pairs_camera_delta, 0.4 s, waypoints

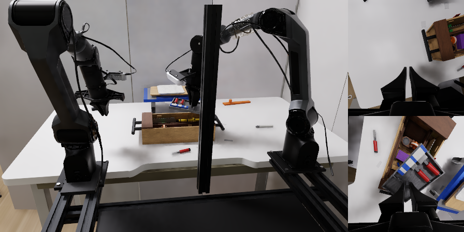R 72 -49 972, -9 88 47, -53 -44 73, 11. L -239 -15 892, 5 73 69, 99 6 -13, 6. Camera 475, 0 -92 -40

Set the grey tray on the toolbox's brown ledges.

R: position x=-20 y=+17 z=-8 rotation rx=+1.2 ry=-14.8 rz=-8.0 grip=-11 | L: position x=-1 y=+0 z=+0 rotation rx=+0.0 ry=+0.1 rz=-0.1 grip=-1
